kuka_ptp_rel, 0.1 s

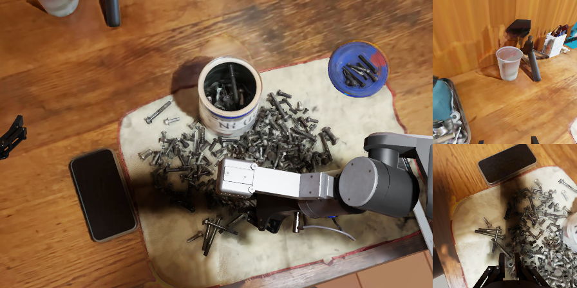R joints 83 58 -107 -127 69 39 3, 303 -31 97, 15 53 -83, 97 -26 1, 13. L joints 8 19 -21 -116 1 54 -42, 466 331 127, 79 -21 -58, -25 -97 1, 70. Camera 115 37 1056, 29 -3 -96, -12 -99 0

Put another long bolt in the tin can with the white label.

R: PTP_REL {A1 -2.63, A2 1.30, A3 -1.08, A4 -1.19, A5 -0.61, A6 -2.70, A7 -3.35}
R: GRIP(12.1)
